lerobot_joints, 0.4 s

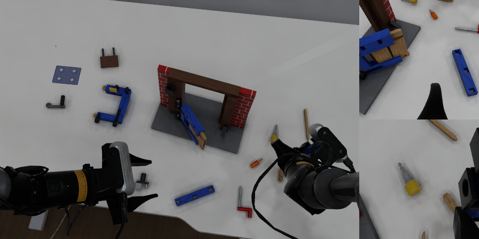R joints 29 107 -26 59 -24 12, 288 -232 73, 51 -11 -85, -61 -74 -27, 16. L joints -34 91 -11 38 -41 1, 183 70 156, 34 -73 -59, -94 -33 -13, 58. Camera 5 -17 886, 39 5 -92, 13 -99 0
{"right_j1.pos": 29.0, "right_j2.pos": 106.6, "right_j3.pos": -25.7, "right_j4.pos": 58.5, "right_j5.pos": -24.0, "right_j6.pos": 11.8, "right_grip.pos": 16, "left_j1.pos": -33.7, "left_j2.pos": 90.9, "left_j3.pos": -10.8, "left_j4.pos": 37.7, "left_j5.pos": -41.2, "left_j6.pos": 0.8, "left_grip.pos": 58}

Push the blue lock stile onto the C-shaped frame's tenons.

{"right_j1.pos": 36.3, "right_j2.pos": 117.7, "right_j3.pos": -26.3, "right_j4.pos": 37.1, "right_j5.pos": -40.8, "right_j6.pos": 6.6, "right_grip.pos": 0, "left_j1.pos": -33.7, "left_j2.pos": 90.9, "left_j3.pos": -10.8, "left_j4.pos": 37.7, "left_j5.pos": -41.2, "left_j6.pos": 0.8, "left_grip.pos": 58}
